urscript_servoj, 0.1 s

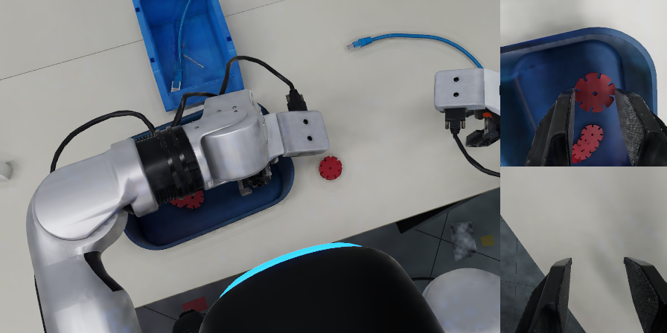R joints -74 -103 90 2 33 19 61, 213 -339 70, 3 9 -100, 89 -45 -1, 41. L joints -103 20 -80 3 -53 71 -40, 248 -45 82, -1 -16 -99, -99 14 -1, 30. Camera 75 26 693, 28 -10 -96, -32 -95 0
servoj([-1.2938, -1.7915, 1.5716, 0.0271, 0.5705, 0.3258, 1.0692]) # right
rq_move(130) # right
servoj([-1.8021, 0.3422, -1.3935, 0.0477, -0.9238, 1.2478, -0.7023]) # left
rq_move(163) # left

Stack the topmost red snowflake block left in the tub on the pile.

rq_move(132) # right
servoj([-1.8656, 0.1829, -1.3183, 0.2356, -0.9585, 1.3139, -0.7092]) # left
rq_move(177) # left
